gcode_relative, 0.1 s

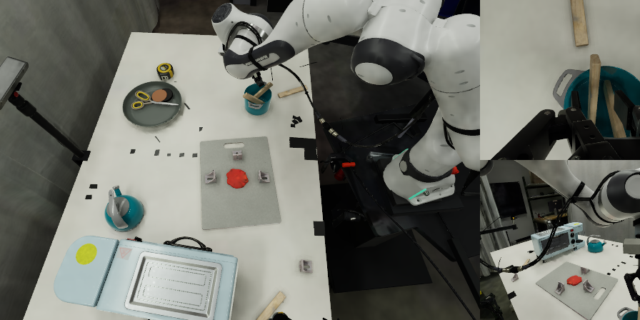R 446 -440 141, -38 -13 -91, -21 98 -5, 40. Camera 585 343 930, -4 -48 -88, -100 8 0

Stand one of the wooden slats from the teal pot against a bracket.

G91 G1 X-2.6 Y-1.1 Z-6.0 A0.0 B0.0 C-0.2 S40.0
